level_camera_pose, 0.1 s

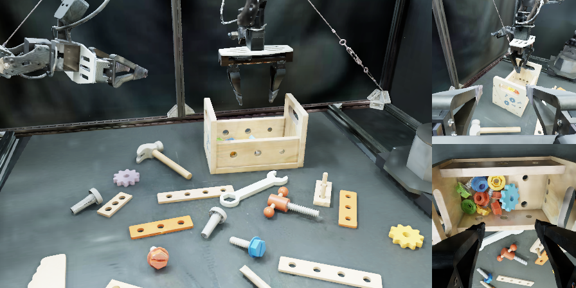R 87 327 826, 2 100 -1, 99 -2 13, 60. L -155 233 740, 79 22 58, 60 -8 -79, 61. Camera 469, 0 47 88, 100 0 0
R522582456502600499599498513060 L461558435579522558560492421061

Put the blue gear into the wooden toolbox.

R521581456501600499599499513061 L461558435579522557560492421061
